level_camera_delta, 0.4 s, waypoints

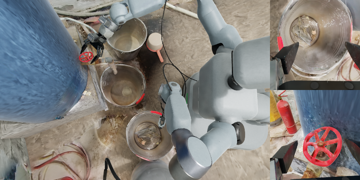R -271 870 395, -64 42 -64, -71 0 71, 84. L 166 1046 49, -2 90 -44, -41 -40 -82, 79. Camera 1516, 0 97 24, 100 0 0

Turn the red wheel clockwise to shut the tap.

R495502498500499499459 L500500501500500500501
